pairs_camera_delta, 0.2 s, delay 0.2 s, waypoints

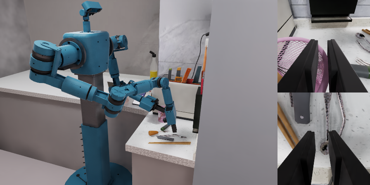R 212 220 1251, 23 93 30, 19 -34 92, 14. L 168 120 1417, 86 42 -29, -43 30 -85, 9. Camera 695, 0 -94 -34

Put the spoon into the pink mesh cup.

R: position x=-2 y=+5 z=+4 rotation rx=-0.1 ry=-0.1 rz=+0.0 grip=-1 | L: position x=-1 y=+1 z=+0 rotation rx=+0.0 ry=-0.1 rz=+0.1 grip=-3
